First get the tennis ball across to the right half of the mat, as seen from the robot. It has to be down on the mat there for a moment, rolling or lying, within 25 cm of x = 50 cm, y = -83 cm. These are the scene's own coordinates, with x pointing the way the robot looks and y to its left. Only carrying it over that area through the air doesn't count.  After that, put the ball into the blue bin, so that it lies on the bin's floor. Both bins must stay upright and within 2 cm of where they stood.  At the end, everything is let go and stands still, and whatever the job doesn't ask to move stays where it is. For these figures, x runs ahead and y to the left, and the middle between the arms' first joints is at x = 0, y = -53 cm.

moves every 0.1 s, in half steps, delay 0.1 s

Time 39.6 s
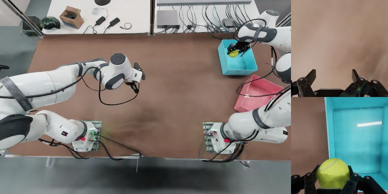C570 R675723422499600498600501492066e651605316 L474708343511599506551500414084e387589270

R579520544
R577530544
R581538546
R568530541
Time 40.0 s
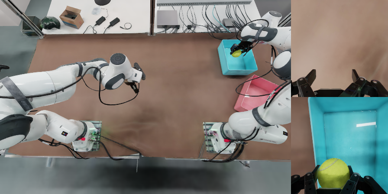C570 R684728426498600498600501491066e655610322 L474708343511599506551500414084e387589270

R564540540
R558550541505502495490
R558560541505500495490
R552546537505500495490
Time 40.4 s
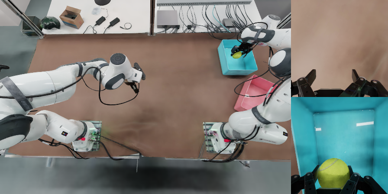C570 R691737428498600497600502491066e659616327 L474708343511599506551500414084e387589270

R545544534507502495490
R539538531507502495490
R534532530507502493490
R532526526507500493490
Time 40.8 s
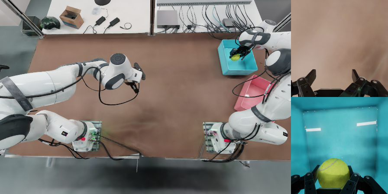C570 R694747430497600497600503491066e662623331 L474708343511599506551500414084e387589270

R532518526507500493490
R530512524507500493490
R530506524507500493490
R529504522507500493490
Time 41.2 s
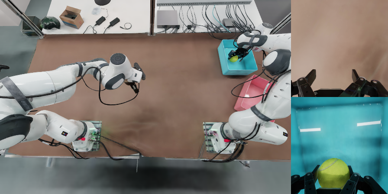C570 R695752430497600497600503491066e663626333 L474708343511599506551500414084e387589270

R529502522507502493490
R527504523507502493490
R527504523507502493490
R527498521505502493490
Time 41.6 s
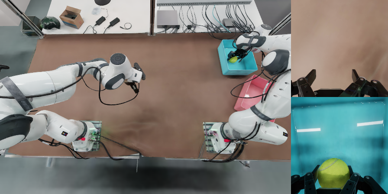C570 R695755430497600497600503491066e663628334 L474708343511599506551500414084e387589270

R527498521505502493490
R527498521505502493490
R527498521505502493490
R527498521505502493490
R523498519505500493490
R522498515505500493490
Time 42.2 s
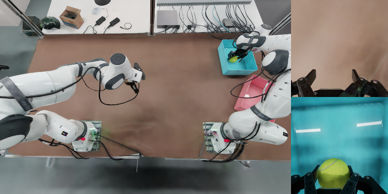C570 R696755431497600497600503491066e663628334 L474708343511599506551500414084e387589270

R518498512503500494490
R511498507
R505498503
hold
